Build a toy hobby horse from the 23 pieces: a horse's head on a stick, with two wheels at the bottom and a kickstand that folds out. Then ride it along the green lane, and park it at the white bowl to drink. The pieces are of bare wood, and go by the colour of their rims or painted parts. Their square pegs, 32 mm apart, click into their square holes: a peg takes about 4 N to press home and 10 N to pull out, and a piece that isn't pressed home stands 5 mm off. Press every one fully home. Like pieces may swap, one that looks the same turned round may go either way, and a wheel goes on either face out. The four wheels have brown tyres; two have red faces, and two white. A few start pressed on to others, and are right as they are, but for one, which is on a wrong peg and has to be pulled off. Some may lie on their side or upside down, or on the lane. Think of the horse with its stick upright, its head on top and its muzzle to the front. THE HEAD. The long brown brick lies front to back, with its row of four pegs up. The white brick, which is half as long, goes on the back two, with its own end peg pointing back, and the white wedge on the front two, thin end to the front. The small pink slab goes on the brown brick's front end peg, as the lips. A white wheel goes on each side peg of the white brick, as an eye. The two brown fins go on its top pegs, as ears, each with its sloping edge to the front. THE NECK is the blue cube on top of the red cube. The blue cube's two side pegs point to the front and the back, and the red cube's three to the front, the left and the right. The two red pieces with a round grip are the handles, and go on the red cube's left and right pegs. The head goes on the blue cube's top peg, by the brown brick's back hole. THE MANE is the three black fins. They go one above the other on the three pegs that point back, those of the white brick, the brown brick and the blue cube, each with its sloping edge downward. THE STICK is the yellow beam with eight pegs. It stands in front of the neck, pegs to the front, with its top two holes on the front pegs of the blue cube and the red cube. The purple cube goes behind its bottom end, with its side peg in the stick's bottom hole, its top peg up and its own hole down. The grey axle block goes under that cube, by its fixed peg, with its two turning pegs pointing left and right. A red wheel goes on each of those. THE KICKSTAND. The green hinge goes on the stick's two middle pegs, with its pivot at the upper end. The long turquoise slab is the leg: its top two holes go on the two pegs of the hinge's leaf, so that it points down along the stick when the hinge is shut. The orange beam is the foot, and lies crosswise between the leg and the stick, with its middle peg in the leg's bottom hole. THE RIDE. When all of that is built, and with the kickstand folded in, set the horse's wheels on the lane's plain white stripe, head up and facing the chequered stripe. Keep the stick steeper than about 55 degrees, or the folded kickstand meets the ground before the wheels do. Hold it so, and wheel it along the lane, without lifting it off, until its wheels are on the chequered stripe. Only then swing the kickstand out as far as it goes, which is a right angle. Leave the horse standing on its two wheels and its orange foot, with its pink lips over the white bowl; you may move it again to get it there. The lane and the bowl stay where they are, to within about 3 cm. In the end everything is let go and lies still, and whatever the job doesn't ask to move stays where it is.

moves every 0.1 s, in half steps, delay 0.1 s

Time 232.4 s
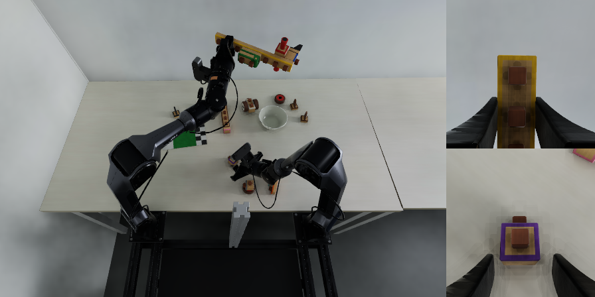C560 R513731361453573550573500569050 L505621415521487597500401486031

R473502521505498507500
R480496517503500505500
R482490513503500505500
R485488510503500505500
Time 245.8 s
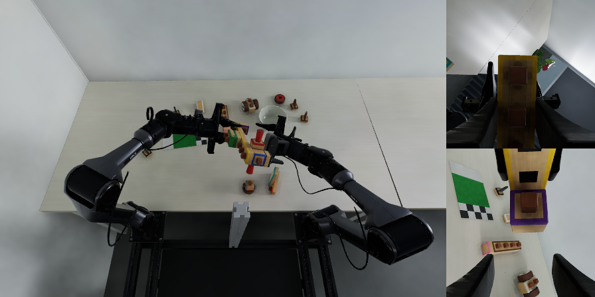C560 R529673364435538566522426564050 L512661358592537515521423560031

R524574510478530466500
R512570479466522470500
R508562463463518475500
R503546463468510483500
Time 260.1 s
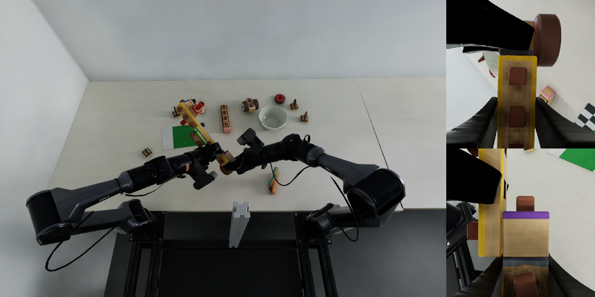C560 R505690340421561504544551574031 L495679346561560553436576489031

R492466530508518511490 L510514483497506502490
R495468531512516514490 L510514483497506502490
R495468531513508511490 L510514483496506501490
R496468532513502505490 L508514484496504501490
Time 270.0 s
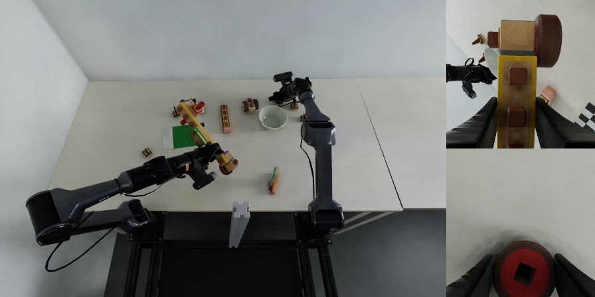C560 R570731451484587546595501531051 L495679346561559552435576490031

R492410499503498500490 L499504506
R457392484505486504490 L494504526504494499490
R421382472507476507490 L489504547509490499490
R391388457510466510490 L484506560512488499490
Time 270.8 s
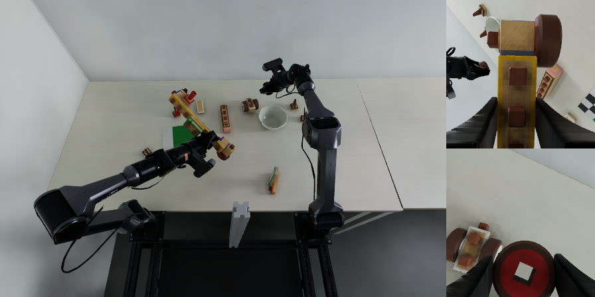C560 R545702439465583544583506555051 L490679362556552564439579489031

R368444407503456515490 L472526554510498503490
R373450397503456515490 L470530548
R374454391504454517490 L471534542
R381454384506454518490 L472540532
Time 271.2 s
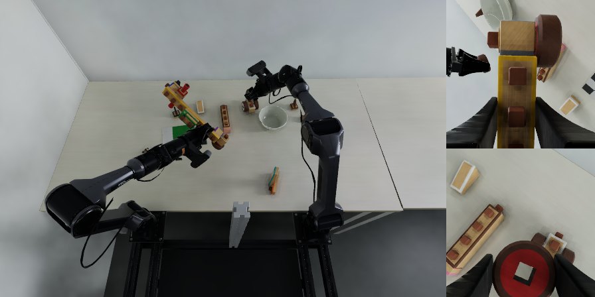C560 R524694423448579534567512574051 L485681372554549569439579493031

R385452380506456518490 L470544526496504501490
R394454374504458519490 L468550520492504499490
R397458369505458521490 L466554514488506496490
R406478363502460520490 L465558505482506496490
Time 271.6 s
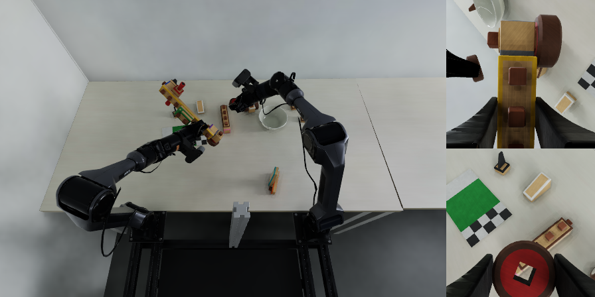C560 R507688403434572522546516587051 L480687378556549567439579492031

R411494357499460520490 L465560495478508493490
R423516364493464517490 L466562487477508492490
R433532371492468516490 L469560480476508490490
R447540408493478510490 L478546479480506492490
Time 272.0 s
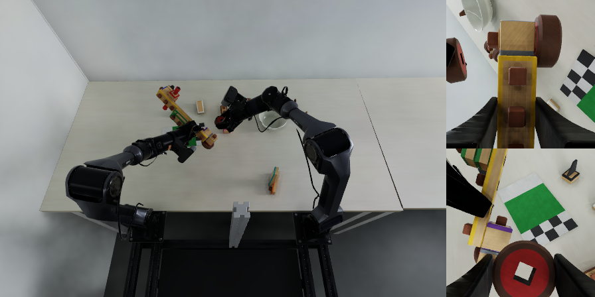C560 R495689382426567506527522594051 L474694378560552561442581487031

R456540441496488508490 L487532482485504496490
R469528473499496506490 L494520485490502497490
R477526489 L499516488492500499490
R488518496 L499514488494500499490
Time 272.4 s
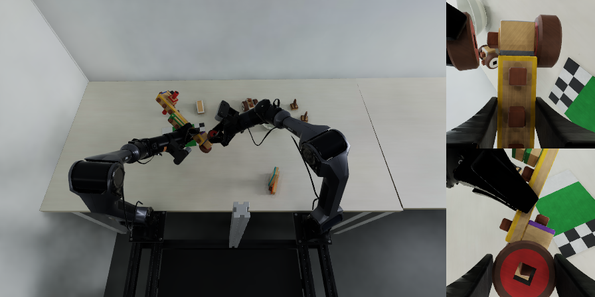C560 R488695373423564500520524595051 L472697377563553556445582485031

R492510496 L497514490493498500490
R495506496 L497514492
R497504495 L498512494
R497504495 L498510497
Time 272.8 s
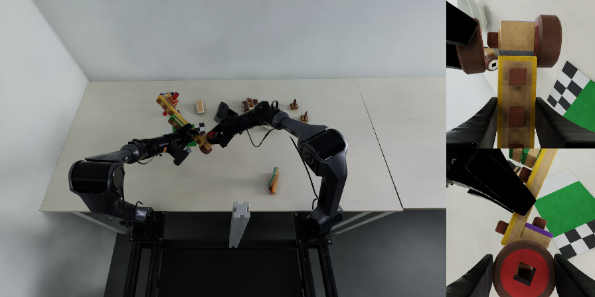C560 R488696373423564500520524595051 L472698376563554555445582483031

R497504495 L498506497
R498504497 L497504500
R499504498
hold
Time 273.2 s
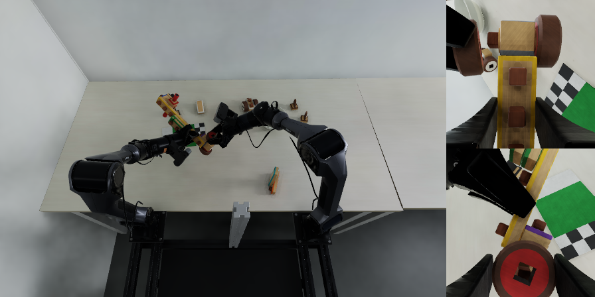C560 R488696372423563500520525595051 L472699376563555555445581482031

hold
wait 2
R503498498505490504490
R506494498512480506490
R509492496516472508490
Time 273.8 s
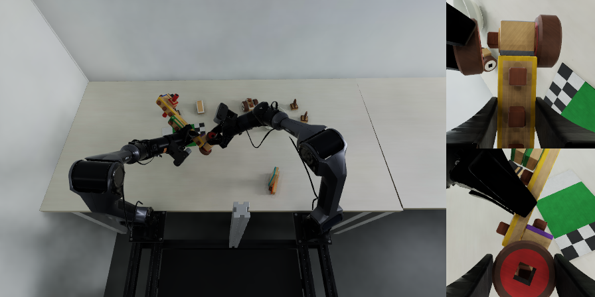C560 R488697372422563498516522596051 L472699376563555555445581481031

R510490497517470510490
R504490499513478508490
R497492500506488505490
R496492501502494503490
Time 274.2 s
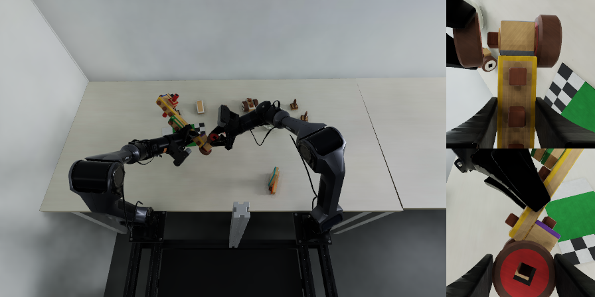C560 R489697371421560492502516599051 L472699376563555555445581481031

R497490502
R497490502
R498490501
R498490501
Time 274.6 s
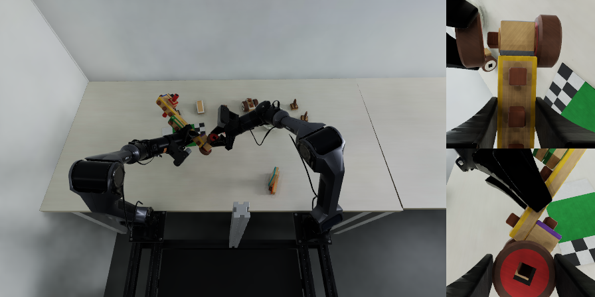C560 R489698371421560492502516599051 L472699376563555555445581481031

R498490501
R498490501
R500494503
R501496502
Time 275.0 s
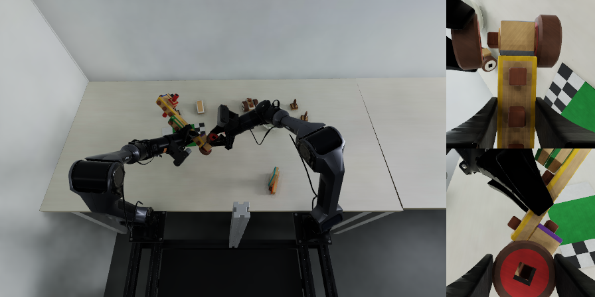C560 R488697371420560491501516599051 L472699376563555555445581481031

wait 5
R498506501
R496512501500502500490
R494514499 L501498502
R493518497 L501496502
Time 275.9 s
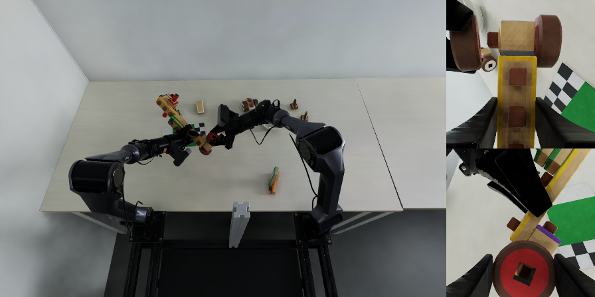C560 R488696371420559491501516599051 L472699376563555555445581481031

R495520496 L502494503502500499490
R495520493 L504492502
R495518493499500496490 L504490502504502499490
R497516492 L505490504
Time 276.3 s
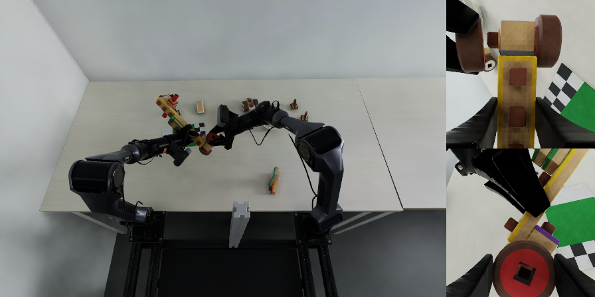C560 R487698371419559492501516599051 L472699376563555555445581481031

R502518496 L505490504
R506518498 L505488504
R510522500 L503488505
R514524502 L503488505505500497490
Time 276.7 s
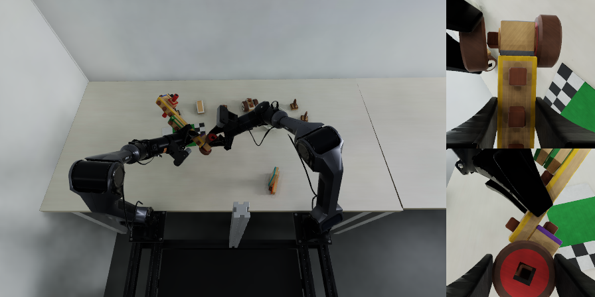C560 R487698371420559491501516599051 L472699376563555555445581481031

R517526503 L502488503
R517528503497502495490 L501488504
R513524501 L502488503
R513522501 L504488502
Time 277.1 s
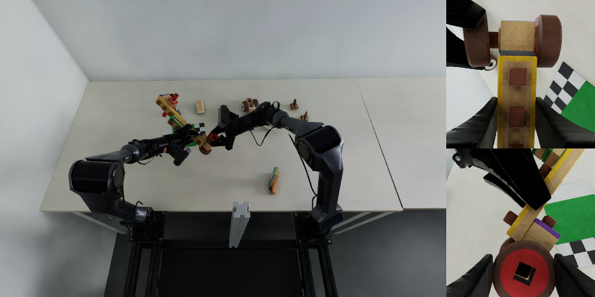C560 R488699372420559492501515599051 L472699376563555555445581481031

R512522499 L504488502
R513522501 L504488502
R513524501 L504488502
R513524501 L504490502
R510522500 L504490502
R510520500 L504492502
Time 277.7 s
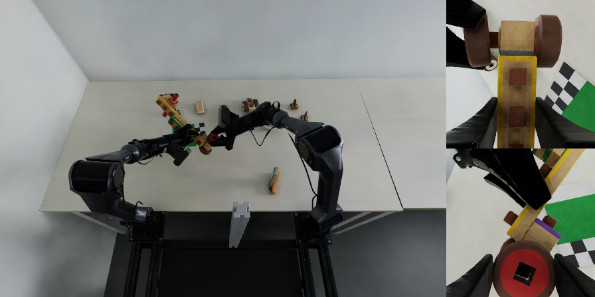C560 R489699371419558491501516599051 L472698376563555555445581483031

R510518503 L502492503
R510518503 L501494502
R507514503 L500494503
R507514503 L500494503
R506514501502502499490 L504492502
R507514500503504500490 L507490500502502496490
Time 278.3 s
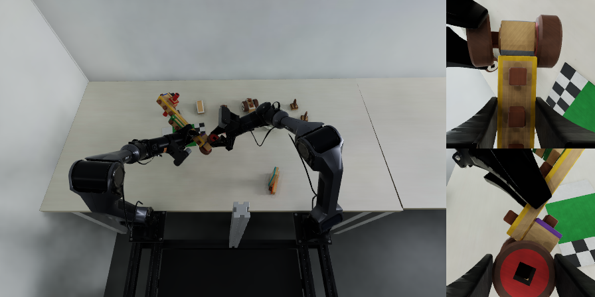C560 R489699371419558491501517599051 L472698376564554555445582483031

R505514497500502507490 L508488501
R502514496498500511490 L508488501
R501516494496498512490 L508486501504502495490
R499518496495498513490 L511484502503502493490
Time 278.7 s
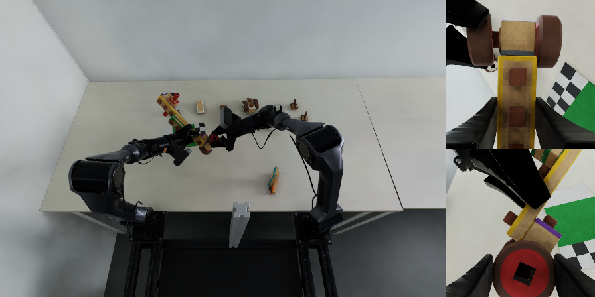C560 R489699371415552492502518598051 L473698376564554555445582483031

R496526491494496512490 L514476502506502491490
R492534486493496510490 L520466503506504488490
R490536483485496493490 L525456504508504484490
R488538479477494475490 L530446504508504480490
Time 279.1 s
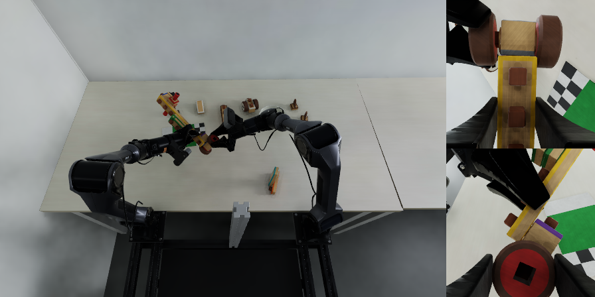C560 R488700371411545490500521598051 L472698376564554555444581484031

R492538479493496483490 L528446505508504480490
R499542478513500501490 L528448505508504480490
R497542475513492501490 L530450504509506481490
R497540478500488493490 L530450504509506481490
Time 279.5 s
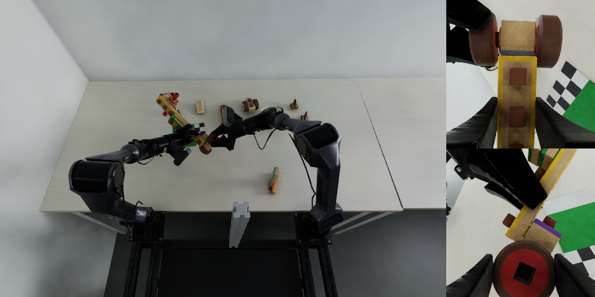C560 R488700371411544491501521598051 L472698376564554555445582484031

R496538481491488491490 L528448505509504481490
R496540481488490496490 L528448505509504481490
R498530487496496498490 L516470501505504489490
R499520491505500497490 L504494499500502497490
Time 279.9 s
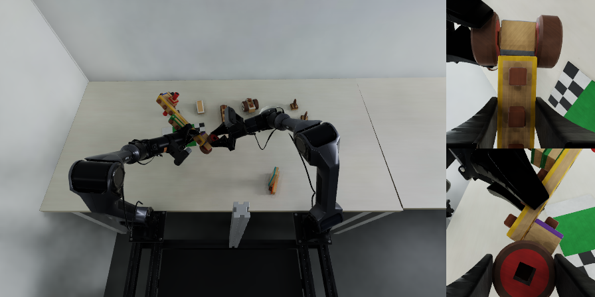C560 R489699372410542488498524597051 L473697376564553556446583484031

R499508496507502495490 L495512496498500504490
R504494502506502498490 L488526494496500508490
R502500499 L488524494496500508490
R499504498 L488524494496500508490
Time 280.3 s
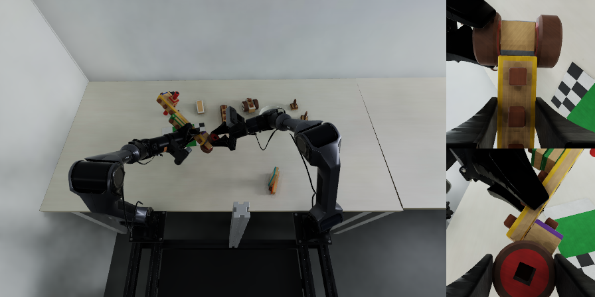C560 R489699372410541490499522598051 L473696376565552556447583484031

R499506498 L488524494496500508490
R499506498 L488524494496500508490
R499506498 L488524494496500508490
R499506498504500495490 L488524494496500508490
R499506498504500495490 L491524494496500508490
R497506500 L491522494496500508490
R499506498 L491520494496500508490
R499504498 L492520496497500507490
L492518496497500507490
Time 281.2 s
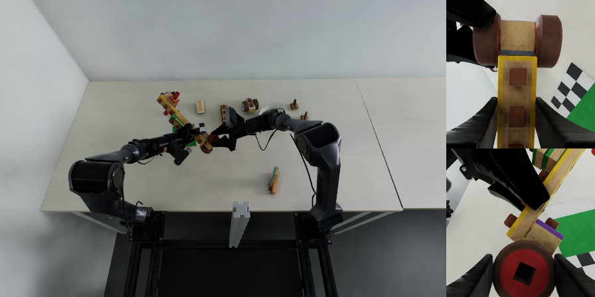C560 R489699371410543489499522598051 L473697376565553555446583484031

L492514499
L493510500
R500496503 L493510500
R501496502 L493508500
R501496502 L493508500
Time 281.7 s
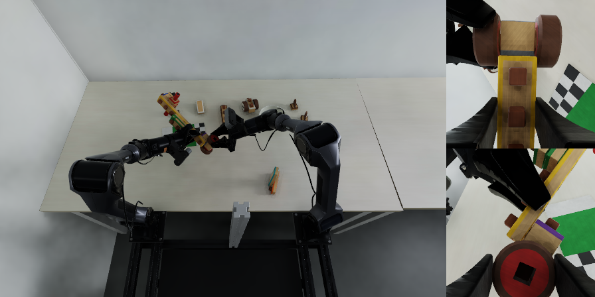C560 R489700371411544489499521598051 L473698376565553555446582484031

R501496502 L494506499
R502496503 L496506501
R502496503 L496506501
R501498504500502500520 L496506501
R501498504500502500520 L496506501
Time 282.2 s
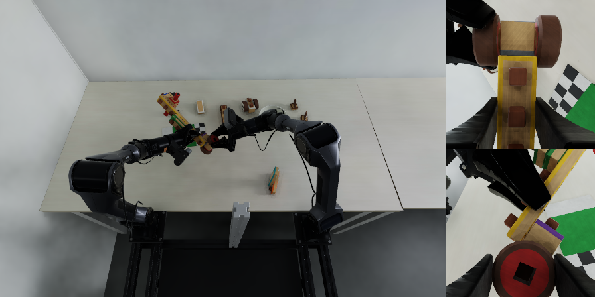C560 R489700371411544490499521598054 L473698376564554555445582484031

R501496504501502502516 L496504501
R492484496499498506500 L505500497
R487482489499496508500 L510498493
R487482489497496507500 L509498496
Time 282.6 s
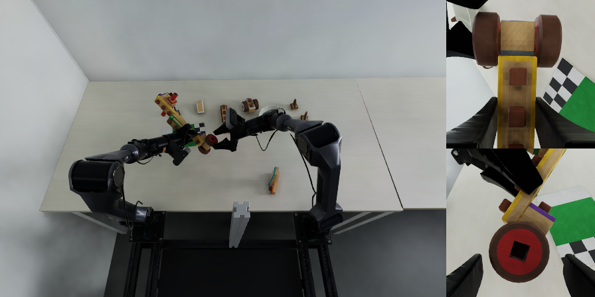C560 R491702373412547492502520598070 L471699377562555556444581482031

R489484491499496506500 L508498497
R501486492 L509494496
R515484494 L512492496502504496490
R544472503500500500500 L510488497504502495490
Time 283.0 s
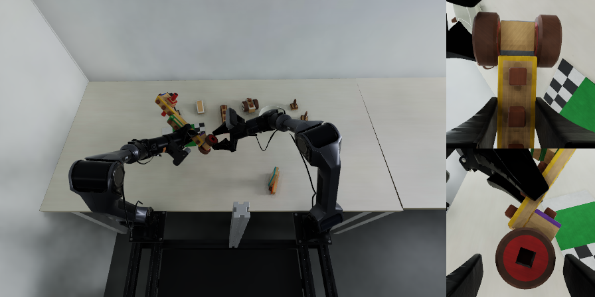C560 R490701371411545490500521598070 L471699376562555556444581482031

R571462513499504498500 L509484499504498495490
R583440544494520499500 L494454502507482490490
R584422570488536501500 L482424506512464482490
R581402583485546506500 L467404509509448471490
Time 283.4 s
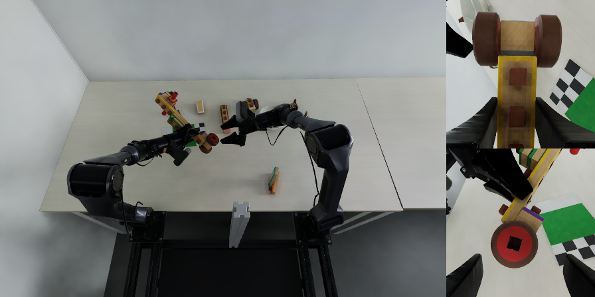C560 R502691377410544497508523597070 L472693376561550561448584484031

R579390586483552510500 L458398510505440462490
R573388576483550510484 L454406508497440451490
R568390565482548513484 L455414505491442443490
R559398552482544513493 L460424502484448436490
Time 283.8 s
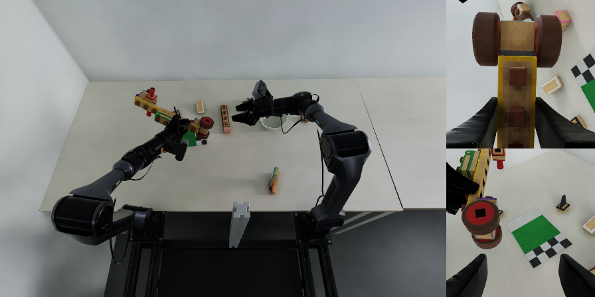C560 R513673389410539518532535588055 L465677378547535581476593473031

R555404542483540514500 L464430501480452431490
R546412531485536513500 L472440502478458427490
R540416525486534515500 L478440503478462427490
R533422518486530515500 L486442505477466426490
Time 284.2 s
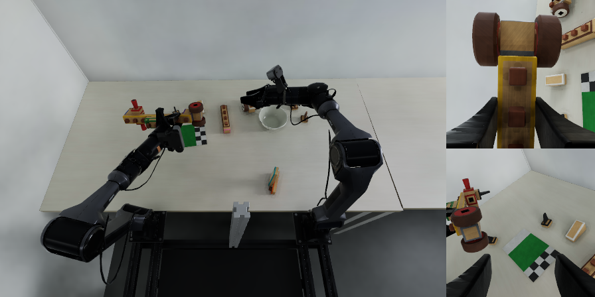C560 R520658393411534531545547576055 L460668377537530588520590461031

R529424514486528515500 L492444503477470423490
R527428510487526516500 L497448502476474424490
R526430506487524516500 L500452503474476423490
R527436503487524516500 L500456500473476424490
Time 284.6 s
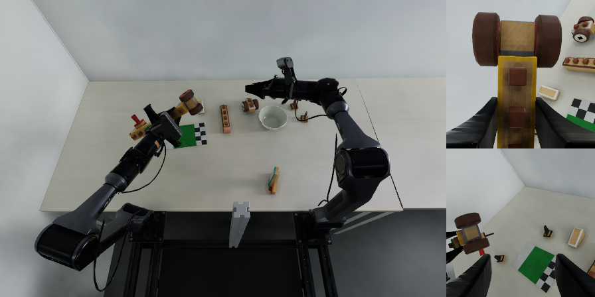C560 R522649393412530538548556567055 L459663378533529590555571456031

R527438503484524516500 L500460497473476424490
R527442500483524517500 L501466494470476423490
R530444498482524520500 L500472493468478424490
R534452496479526519500 L499476491468476424490
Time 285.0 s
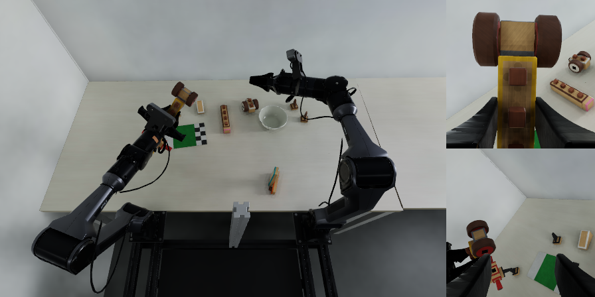C560 R525638391414525544548569554055 L458659377532532589586530459031

R533458494476526522500 L497478490467476426490
R536470492473528524500 L499484488467476426490
R537478491470528524500 L500486486464476425490
R540486491467528526500 L498490484464476425490
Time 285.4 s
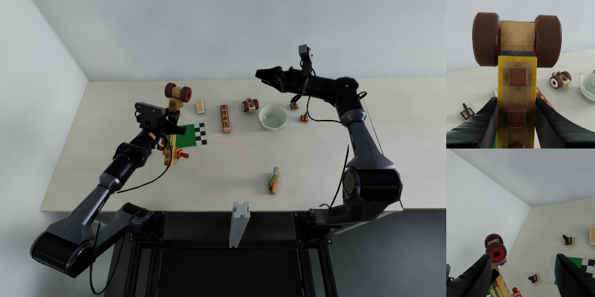C560 R529632388417522551544582537055 L458659375533538586594487470031

R542490490464530528500 L497492482462476426490
R544502489462530529500 L499494481462476426490
R545508488459532532500 L501494480461476427490
R538516481457530533500 L509496479460478426490
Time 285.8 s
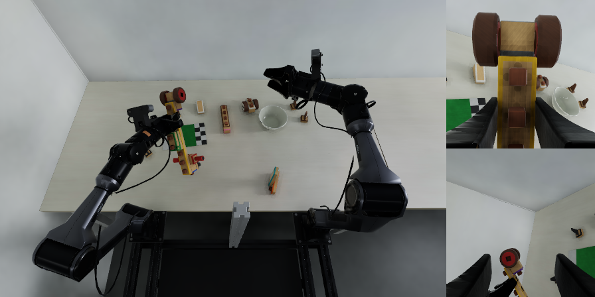C560 R535631384421521557534593512055 L458660372536545582585448491031

R531520475455530537500 L517496478458480427490
R510522466455522537500 L537494479457486425490
R493520459455516537500 L551490479457492425490
R470520448455508534500 L570486477454500425490
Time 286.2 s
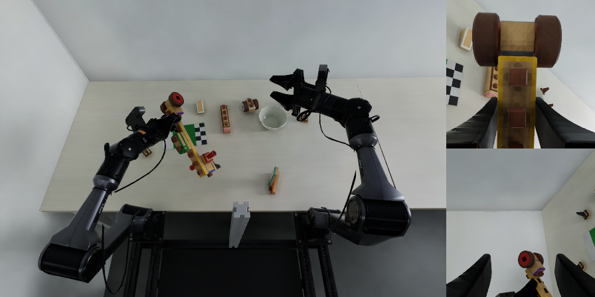C560 R536634378423521561514598483055 L462661368546548575560421514031

R453518438455502534500 L583484475450506425490
R440518425456494531500 L595480474449514428490
R431518417458490530500 L602476471447518429490
R426516406460484526500 L608472470445522433490
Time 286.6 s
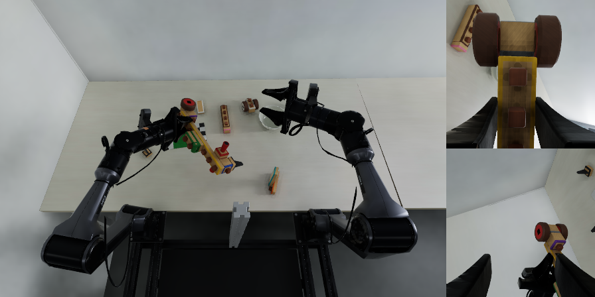C560 R526637364417522551498591459055 L475659364566545560529411534031

R424514400460480523500 L612468467445524436490
R434510404464480518500 L603468466451526444490
R445508412469480515500 L591470465455524451490
R460506433475486510500 L571472469463520462490
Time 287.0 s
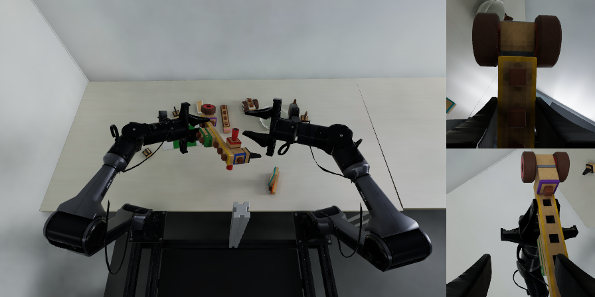C560 R513638346408521533496580440055 L490657361583537542510417554031

R471506449483490507500 L559474473471518469490
R485502476491496504500 L539478479479512478490
R497502495 L526480484487510485490
R502502506 L516482488492506489490
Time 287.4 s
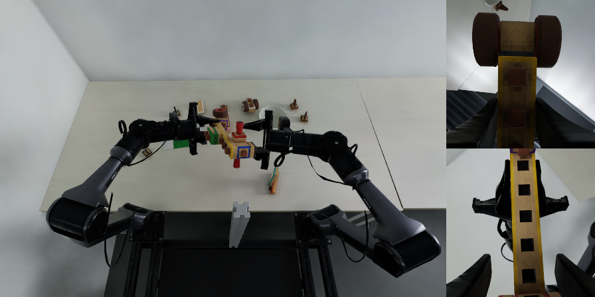C560 R509639338406520526498576435055 L495656359588533534505421562031

R502502506 L514484488493506490490
R500502507 L514484488493506490490
R501502509 L514484488493506490490
R503502508 L510486490494506492490
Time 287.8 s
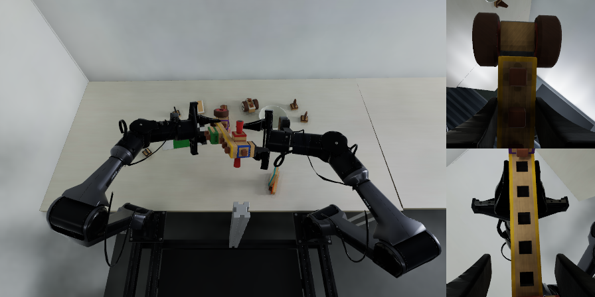C560 R509639339406520527498576434055 L496655359589531533504422563031

R502502506 L507492493495504496490
L502496496
hold
hold
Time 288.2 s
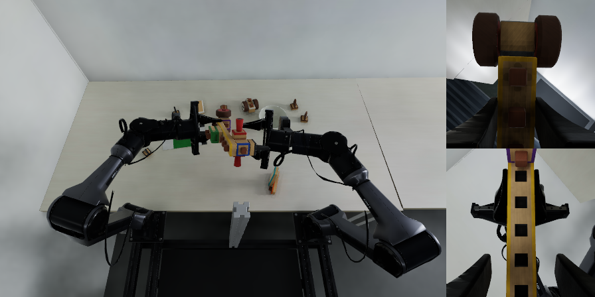C560 R509639339406520528497575434055 L497653358590530531503424565031

hold
hold
R488502504499502498500
R475502510
R466504514
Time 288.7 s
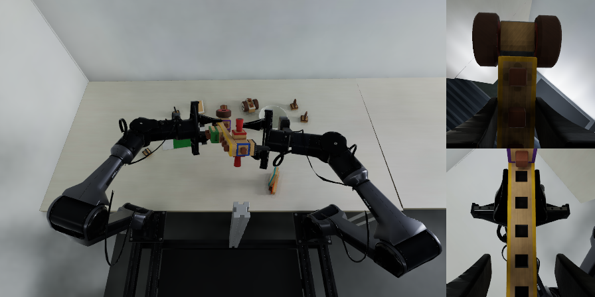C560 R508639339406520528497575434055 L497654358590530530504424565031

R462506519502504499500
R462504519
R466500517
R473498514
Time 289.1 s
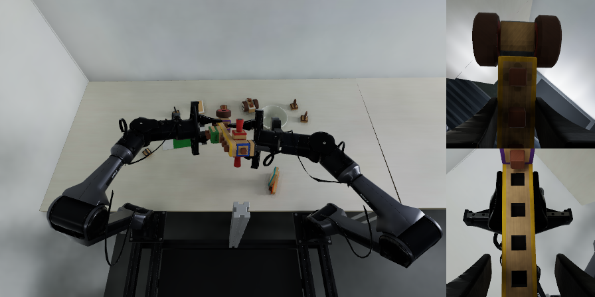C560 R502641341407521529496574433055 L497654357590530530504424564031

R481496511
R489494508
R493494507
R496494505
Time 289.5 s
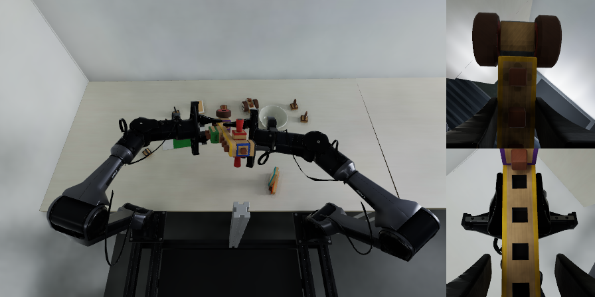C560 R500642342407521530496574433055 L497654357590530530504424564031

R495494503
R495494503
R495494503
R497494502
